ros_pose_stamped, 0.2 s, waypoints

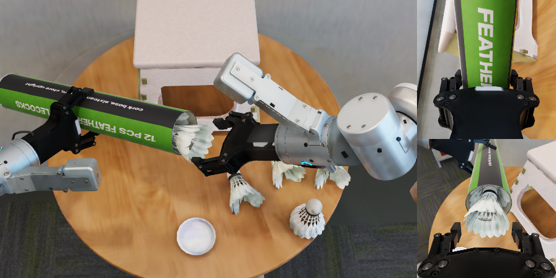R 513 5 226, 34 70 -63, 90 -43 0, 64. L 610 214 151, 78 -52 -36, -47 -10 -87, 67. Camera 157 4 859, 50 1 -87, 1 -100 -1
right_pose: {position: {x: 0.5133, y: 0.0050, z: 0.2259}, orientation: {x: -0.763, y: -0.481, z: -0.366, w: 0.230}}
right_gripper: {position: 0.0641}
left_pose: {position: {x: 0.6101, y: 0.2145, z: 0.1514}, orientation: {x: -0.512, y: 0.646, z: -0.538, w: 0.175}}
left_gripper: {position: 0.0672}

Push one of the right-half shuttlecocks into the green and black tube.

right_pose: {position: {x: 0.5055, y: -0.0131, z: 0.2299}, orientation: {x: -0.765, y: -0.478, z: -0.366, w: 0.229}}
right_gripper: {position: 0.0244}
left_pose: {position: {x: 0.6091, y: 0.2155, z: 0.1514}, orientation: {x: -0.513, y: 0.645, z: -0.538, w: 0.175}}
left_gripper: {position: 0.0256}
